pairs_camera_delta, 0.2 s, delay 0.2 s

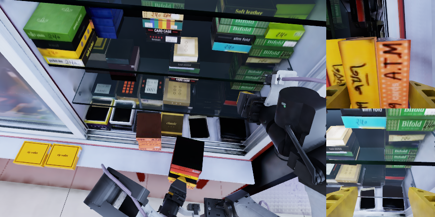R 256 -33 511, 7 -54 84, 100 7 -4, 61. L 67 285 730, 42 -66 63, -11 65 75, 60. Camera 871, 1 -54 -84

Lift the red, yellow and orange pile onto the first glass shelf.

R: rotation rx=+0.0 ry=+0.1 rz=+0.0 grip=-1 | L: position x=+21 y=-38 z=-59 rotation rx=+4.4 ry=+2.2 rz=+2.9 grip=-40
